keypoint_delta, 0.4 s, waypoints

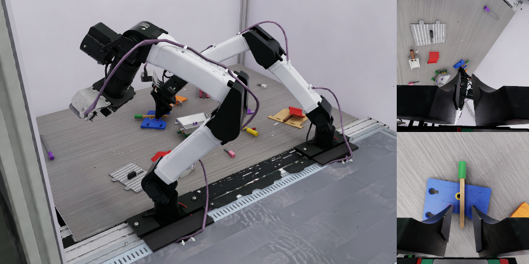R -149 713 1369, -72 69 -1, -2 -1 100, 35. L -215 470 941, -45 83 33, -73 -55 39, 22. Camera 745, 0 50 86, 100 0 0

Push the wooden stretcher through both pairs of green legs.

R500500500499500535501500465 L500500499503503500496498503
